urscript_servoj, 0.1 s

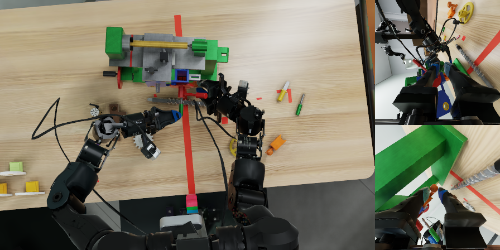R joints 22 -6 19 48 74 -20 -48, 397 -52 86, 61 61 -50, -67 7 -74, 18. L joints -39 -36 67 62 47 14 -51, 309 15 164, 13 -94 -32, -10 31 -94, 11. Camera 175 0 1470, 8 -1 -100, -9 -100 0
servoj([0.3916, -0.0969, 0.3273, 0.8433, 1.2833, -0.3411, -0.8334]) # right
rq_move(206) # right
servoj([-0.6789, -0.6267, 1.1748, 1.0885, 0.8136, 0.2361, -0.8875]) # left
rq_move(226) # left

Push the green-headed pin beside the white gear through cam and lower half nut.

servoj([0.3797, -0.1045, 0.3230, 0.8861, 1.2799, -0.3651, -0.8395]) # right
rq_move(255) # right
rq_move(255) # left
